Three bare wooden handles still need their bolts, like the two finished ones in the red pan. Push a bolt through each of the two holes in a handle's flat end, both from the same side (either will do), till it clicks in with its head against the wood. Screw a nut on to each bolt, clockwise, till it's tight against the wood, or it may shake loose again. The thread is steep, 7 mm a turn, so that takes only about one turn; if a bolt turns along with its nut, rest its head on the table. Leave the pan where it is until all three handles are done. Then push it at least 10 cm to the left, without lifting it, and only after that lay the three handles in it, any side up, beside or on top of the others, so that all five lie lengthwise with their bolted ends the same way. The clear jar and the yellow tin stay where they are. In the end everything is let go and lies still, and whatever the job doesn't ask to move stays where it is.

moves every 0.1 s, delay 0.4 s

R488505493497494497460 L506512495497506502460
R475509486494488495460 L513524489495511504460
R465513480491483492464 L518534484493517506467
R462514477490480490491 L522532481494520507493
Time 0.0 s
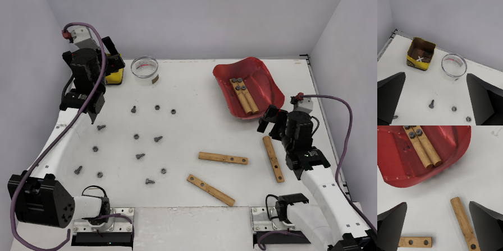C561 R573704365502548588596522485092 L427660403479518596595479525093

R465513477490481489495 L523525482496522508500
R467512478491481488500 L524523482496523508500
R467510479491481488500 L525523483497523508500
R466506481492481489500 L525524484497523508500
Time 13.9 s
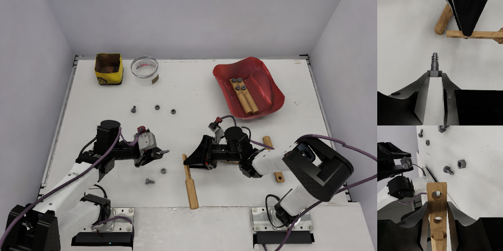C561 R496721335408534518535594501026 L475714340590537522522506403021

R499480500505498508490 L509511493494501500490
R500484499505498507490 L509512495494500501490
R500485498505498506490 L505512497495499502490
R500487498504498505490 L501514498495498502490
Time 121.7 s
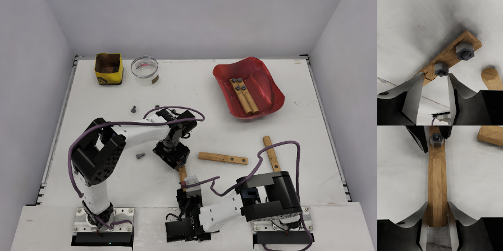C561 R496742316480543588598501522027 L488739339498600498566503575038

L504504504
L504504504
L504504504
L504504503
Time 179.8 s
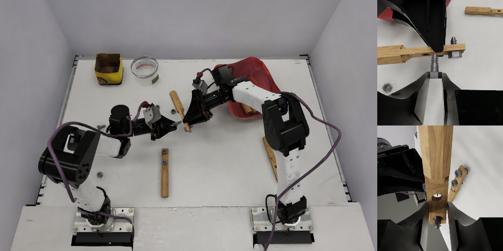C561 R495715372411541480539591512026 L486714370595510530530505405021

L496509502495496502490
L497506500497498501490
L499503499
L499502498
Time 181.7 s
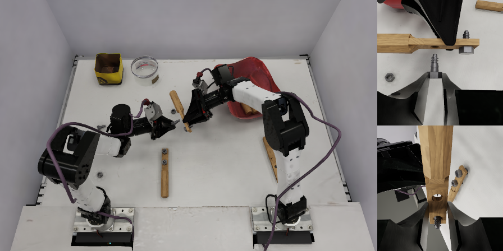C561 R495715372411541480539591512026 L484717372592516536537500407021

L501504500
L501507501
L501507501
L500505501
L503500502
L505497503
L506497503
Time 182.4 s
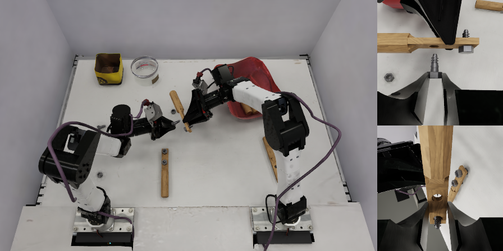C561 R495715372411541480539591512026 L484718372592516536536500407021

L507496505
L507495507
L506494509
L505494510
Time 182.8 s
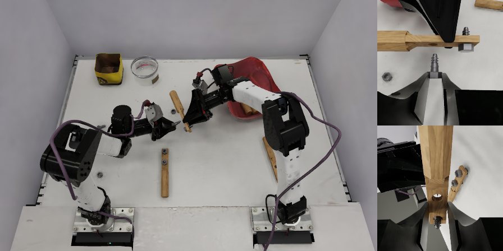C561 R495715372411541480539591512026 L485719371592516535536500407021

L503494511
L502495511
L501495510
L502495510
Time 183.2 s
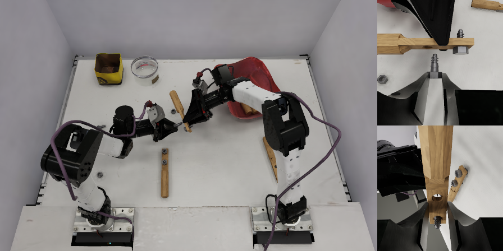C561 R495715372411541480539591512026 L487719370593516534535499406021

L502495510
L501497508
L500500504
L499503501
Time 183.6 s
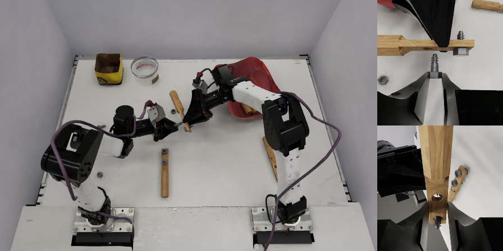C561 R495715372411541480539591512026 L487718371592516535535500406021

L500503500
hold
hold
hold
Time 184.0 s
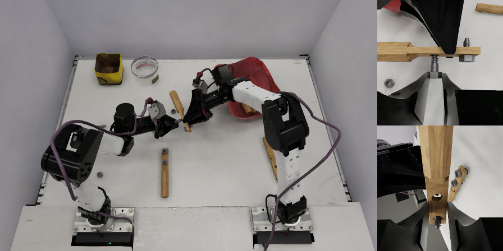C561 R495715372411541480539591512026 L487717373592516536537501407021

hold
hold
L503498500
L505497500
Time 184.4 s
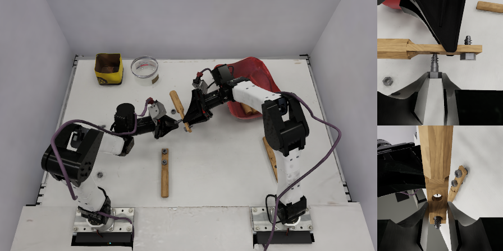C561 R495715372411541480539591512026 L487717373592516536537500407021

L506496501
L506497501
L505498501
L504498500
R499499499 L503497499
R498499498 L503497499
R498499498 L503497499
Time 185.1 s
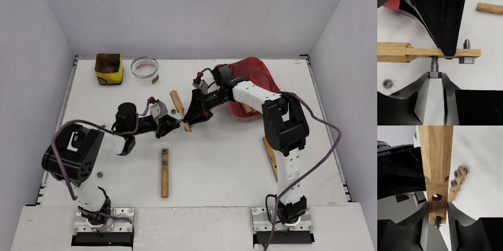C561 R495715373411541481540591512026 L488717374591517537537500407021

R498499498 L503497499
R499498498 L503497499
R499498498 L502497499
R499498498 L502497499
R499498498 L502497499
R499498498 L502497499
R499498498 L502497499
R499498498 L502497499
R499498498 L502497499
R499499499 L500496499
R499499499 L499495499
R499499498 L498493498
R499498498 L496492498
R499499499 L496492498
R499499499 L497492498
L497493499
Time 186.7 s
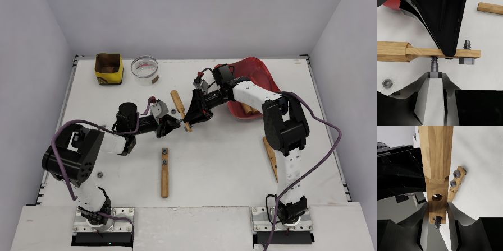C561 R495715373411542481540591512026 L489717374591517537538499407021

L497493499
L497493499
L497493499
L497493499
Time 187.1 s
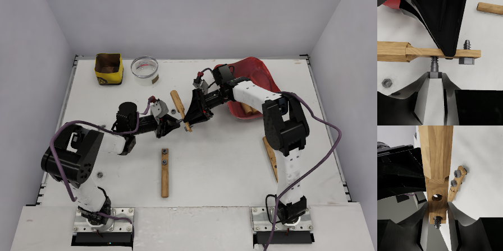C561 R495715373411541481539591512026 L488717374591518537538499407021

L497494500
L498495500
R501502501 L499496500
R501503501 L500497501
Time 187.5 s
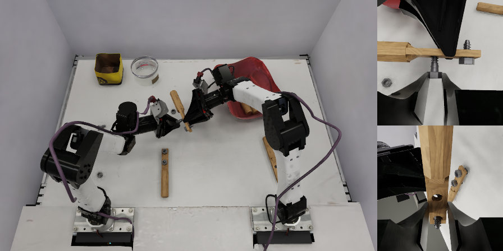C561 R495714372411540480539591512026 L488716373591518537538498407021

R501503501 L500498501
R501503502
R501503502
R501503502
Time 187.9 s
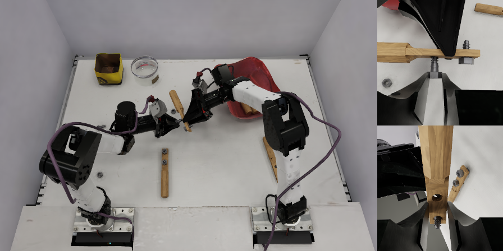C561 R495714372410540479538592512026 L488715373592517536537498407021

R501503502
R501503502
R501503502
R501503502
R501503501
R501503501
R501503501
R501503501
R502503501
R502502501
R502502501
R502502501
R502502501
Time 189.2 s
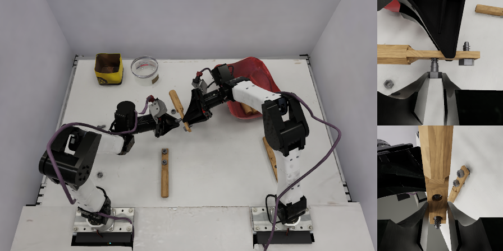C561 R494714372410539480538592512026 L488715373592516536537500407021

R502502501 L506498501
R502502500 L512494503
R502502500 L518491505
L523487507
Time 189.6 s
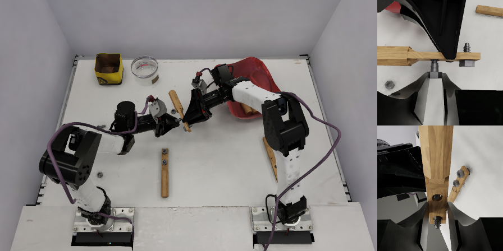C561 R494714372411540480538592513026 L488715374592516537537500407021

L520487506
L520486506
L519486505
L517487504498502499490
R499500498 L515487502498502498490
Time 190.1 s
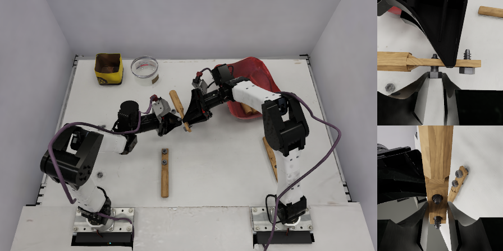C561 R495714373411541480539591512026 L491714375591517538539502408021

R498499496 L514486501499503498490
R497499495 L510488499499503498490
R497499495 L507489498500504498490
R497499496 L505490497500504497490
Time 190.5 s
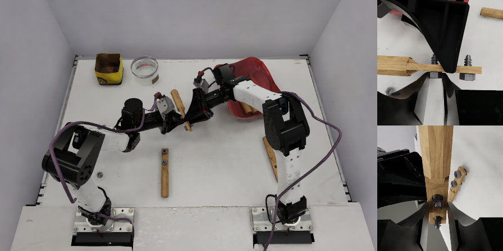C561 R496715374411541482540591512026 L493714377590519539540501408021

R497499496 L502492496500504498490
R497499496 L500493495500504498490
R497499496 L498494494500504498490
R498499496 L498494494500503498490
R498499497 L499494495500503498490
R499499498 L500494496500502498490
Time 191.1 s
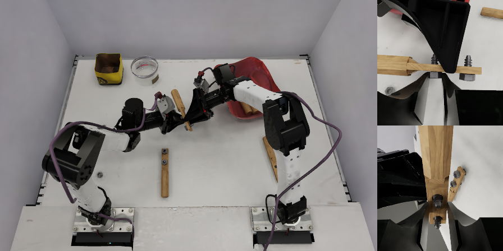C561 R495715373411541481540591512026 L493714376590519539540500408021

L501494497
L501494497
L501494497
L501494497
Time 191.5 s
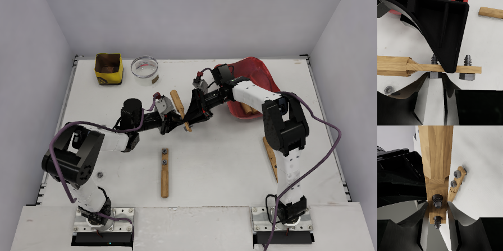C561 R495715373411542481540591512026 L492714376591518538539500408021

L501494497
L501494498
L501495498
L501495499
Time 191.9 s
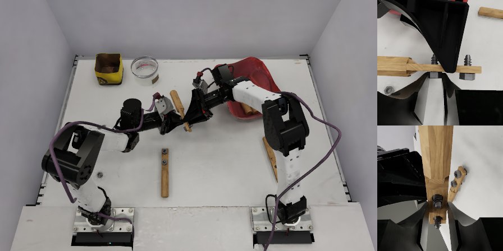C561 R495715373411541481540591512026 L492714376591518538538500408021

L501496499
R501501501 L501497500
R501502501 L502497500
R501502502 L501498500
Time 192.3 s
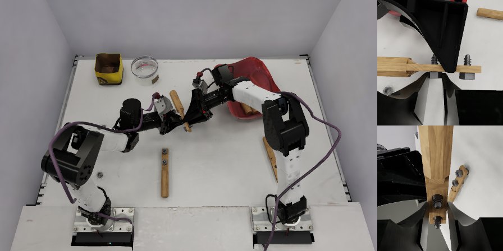C561 R495714372411540480538592512026 L492714375591517537538499407021

R501502502 L501497500
R501502502 L501498500501501500514
R501502502 L501498500501501500510
R501502502 L501498500501501500509
R501501502 L501502501
R501501502 L501503502
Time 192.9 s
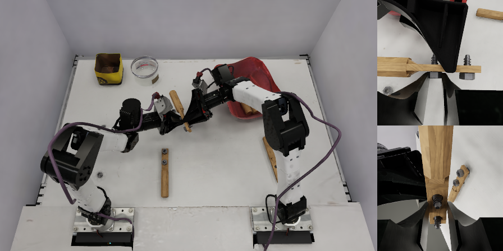C561 R495714372410539479538592512026 L492713375591517537538499407021

R501501502 L501503502
R501501502 L488509497
R500501502 L476516493
L468519489494494501513
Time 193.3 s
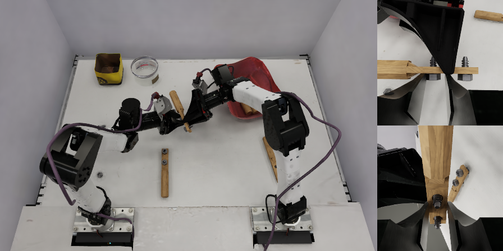C561 R495714372411540480538592512026 L492712375592516536537500407030

L462524485488488502513
R500498496506495501490 L461530484480482504510
R501499492513491499490 L462533484474478505500
R501501489518487497490 L460539486469474506500
R501500487521485496490 L457547486465471507500
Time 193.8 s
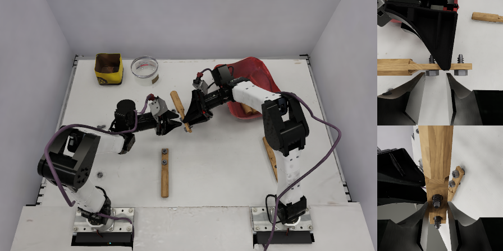C561 R495716373412543481541590513026 L488710372592512536536502407042

R502497488523483496490 L455553485462470507500
R502493492525483496490 L454557484461469508500
R503490493525482497490 L453558482460469508500
R503488494525481497490 L453558480460470508500
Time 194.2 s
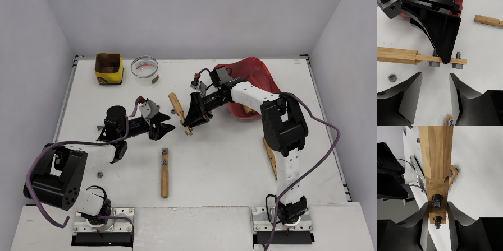C561 R495720369415549478543586527026 L481707368587514547548494412043

R503486493525480497490 L452559478459470508500
R502482497519485499490 L460558480465476508500
R502482496519485500490 L460559478464476508500
R502482496519484500490 L459558476464475508500
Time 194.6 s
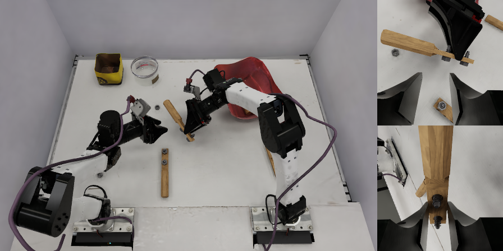C561 R496724366423558475541576551026 L473708366577524560564478426043

R502483495521482499490 L455557474462472508500
R501483493522480498490 L453552473463471508500
R501483493522479498490 L452551472462471508500
R502483494522478499490 L452549472462471508500
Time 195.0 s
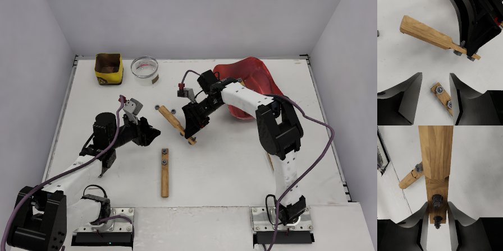C561 R497726364429566473534564569026 L466712363567536565575466443043

R502483496521477499490 L453545472463471507500
R502484496520477499490 L454541471464471507500
R502484495520477498490 L454539469464471507500
R503485494519476498490 L455538467464472508500
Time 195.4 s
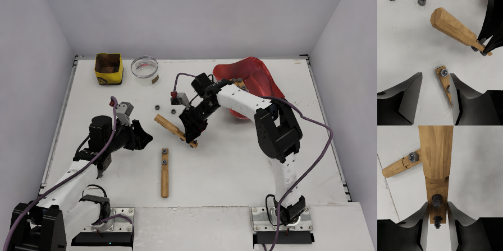C561 R497727360439574471518548586026 L456718358551553568585456471043

R503484494518476498490 L455537465464472508500
R504485494517476498490 L456537463464473507500
R504486494516476498490 L456537461464473507500
R504487494516475498490 L456537460463473507500
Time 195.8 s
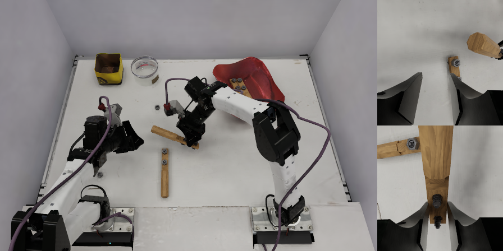C561 R497729357448580471500534594026 L448721356538565565588453496043

R504487493515475498490 L458536458463474507500
R505488492514475498490 L458534457463474506500
R507489491513475497490 L459532455463474506500
R508491490512474496490 L460530454463474506500
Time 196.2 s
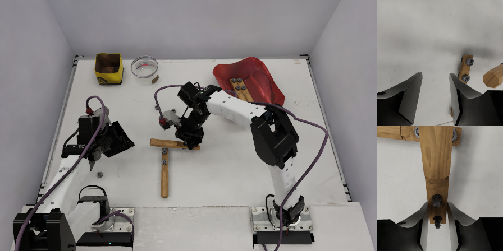C561 R497730355458586472477520595026 L439724352525578558586455524043

R510493488511474495490 L462528453463475505500
R510494488511474495490 L463527452462476505500
R511495487510474494490 L464526450462476504500
R511494488510474495490 L466524448462476504500
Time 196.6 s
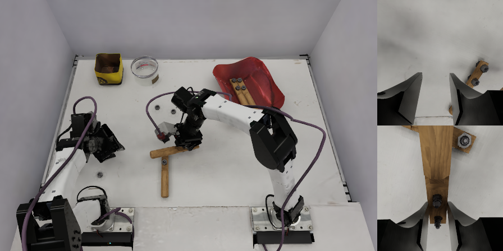C561 R496730353466591475454507589026 L429728348513588545578463550043

R510493489509474495490 L468523447462476504500
R511494489508473494490 L475527449466481503500
R511494490508473494490 L481532452470486502500
R511495490507473493490 L489527456475491502500
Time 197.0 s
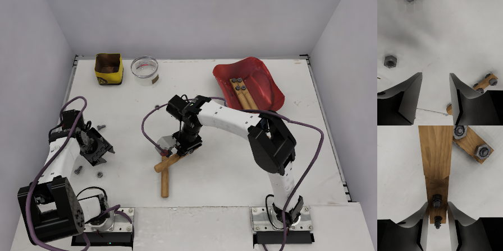C561 R496732350476595478432500574026 L420732345505596529566475571043

R512496489507473493490 L494521459479495502500
R512496490507473493490 L497516461481496502500
R512497491506473493490 L498515460481497501500
R512500491505479494490 L499515459481497501500
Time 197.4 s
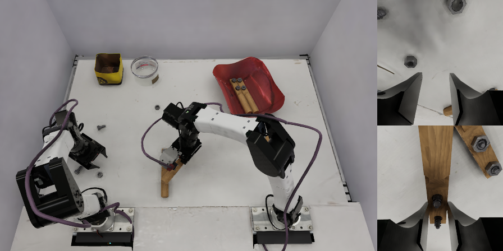C561 R497733348486597481415498553026 L414736341502599515554486583043

R510503492503484495490 L499515459481497501500
R510507493501491496490 L500514462482497500500
R507506496501496498490 L501509469485498500500
R505506498 L502504478489499500500
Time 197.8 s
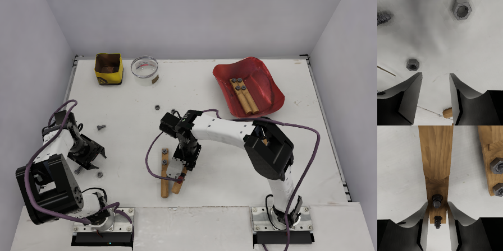C561 R497735345495599485404500529026 L413737341500599515554487583043

R505504498 L502500485493500499500
R505503498 L503499491496500499500
R505504498 L503499495
R506506497 L502500498
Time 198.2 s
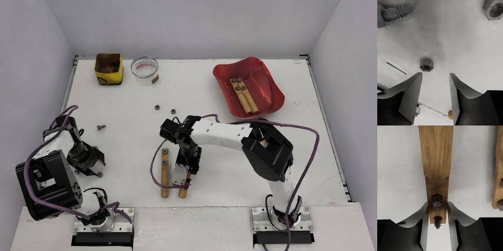C561 R499739344498599487402501521026 L412741334499600503552498585043

R507508497498500497490
R507509497498501497490
R507508496498501497490 L500500502
R508507495498501496490 L500499502
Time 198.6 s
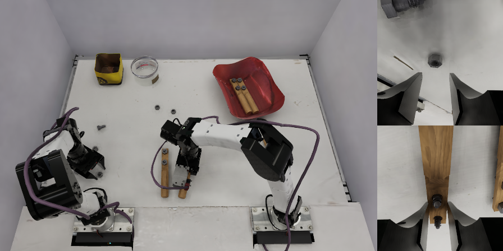C561 R499741344497599488402500521026 L413740331499600499552501586043

R509506495497501496490 L500499502
R509505496497501496490 L500499502
R509505495497501496490 L500500502
R509505495497501496490 L500500502
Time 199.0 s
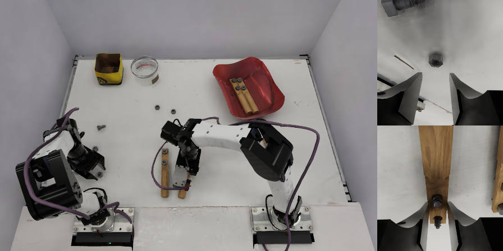C561 R498742344496599489402498521026 L413740331500600499552501586043

R509505495497501496490 L500500502
R508504495497501496490 L500500502
R507503496498501496490 L500500502
R506501497498501497490
R503499499
hold
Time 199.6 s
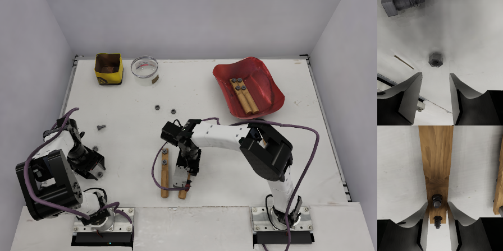C561 R499742344497599488402500520026 L413740331500600499552501586043

hold
R498498502
R497498502
R497498502
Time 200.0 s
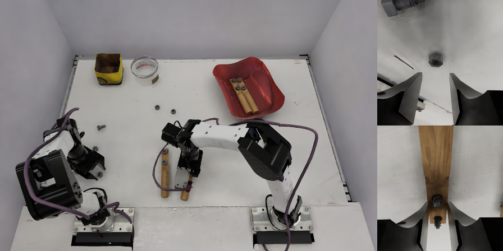C561 R501743343501599486402503520026 L413740331499600499552501586043

R497498502
R497498502
R497498502
R497499502
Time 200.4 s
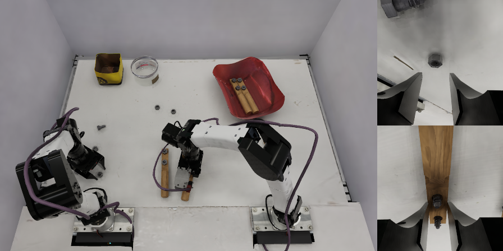C561 R501743342501599486402504521026 L413741332499600499552501586043

R497499502
R498499502
R498499501
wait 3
R499500501501500501522
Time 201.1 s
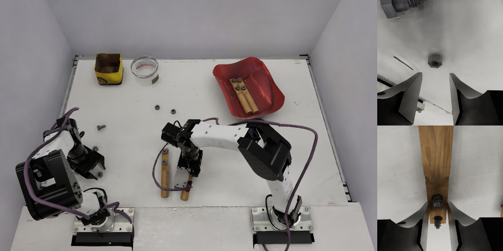C561 R500743343500599486402503521026 L413741332499600499552501586043

R499500500501500501522
R499500501501500501521
hold
hold
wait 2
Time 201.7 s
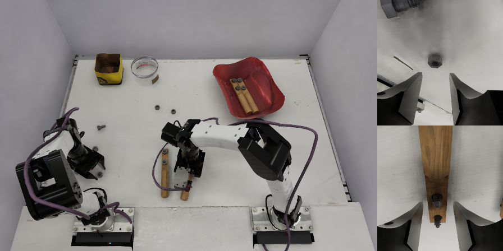C561 R500743343500599486402503521047 L413741332499600499552501586043

R503487499 L499501500500492500500
R504475499 L498503499500483500500
R502466491502500499500 L498505499500476500500
R499457486504500499500 L496505500500471500500
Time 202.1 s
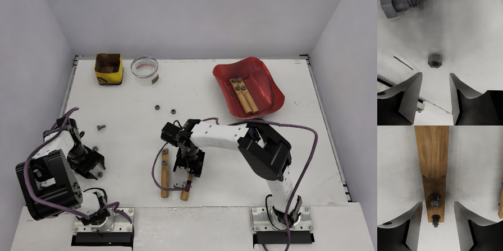C561 R499743343499599487402502521047 L413741332499600499552501586043

R494463475509500499500 L496507502501474500500
R492473466513500498500 L496509503501477500500
R494485461516500496500 L497513503501484501500
R498495461517502495500 L498516503501490501500
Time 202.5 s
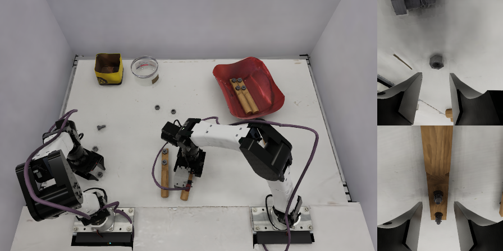C561 R500739342500599487402503522047 L413742330500600498537502593043

R499498466518503495500 L498513504501494500500
R497497471519504497500 L498509503500496500500
R498494483515504499500 L498505503
R499495486514504499500 L498503502
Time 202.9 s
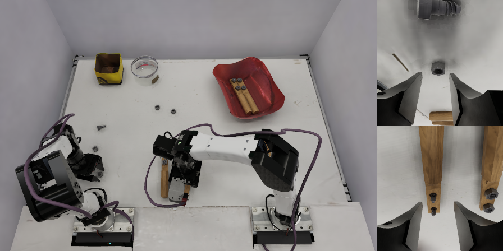C561 R496733329503600498402503518047 L412745330499600499520501598043

R500496489513504499500 L499503501
R500497488512503498500 L500502500
R500499486511502498500 L500502499
R501501492508502498500
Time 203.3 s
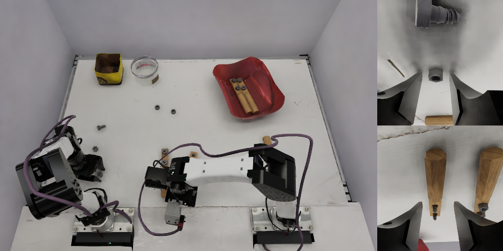C561 R494733319505599511402503518047 L412746331499600500518500598043

R502505497507502497500
R503508499505501497500
R502510498505500497500
R501511497505500498500
